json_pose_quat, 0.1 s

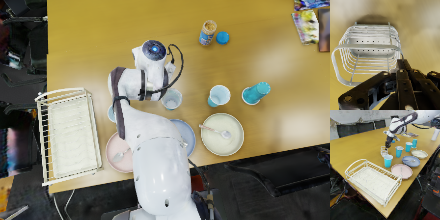R 763 -48 107, 17 20 -97, -80 60 -1, 3. Camera 433 -97 864, 22 -3 -98, -22 -98 -2
{"arm": {"position": [0.763, -0.048, 0.107], "rotation": [0.121, -0.445, 0.886, 0.054], "gripper": 0.003}}

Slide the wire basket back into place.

{"arm": {"position": [0.733, -0.044, 0.110], "rotation": [0.116, -0.443, 0.887, 0.059], "gripper": 0.000}}
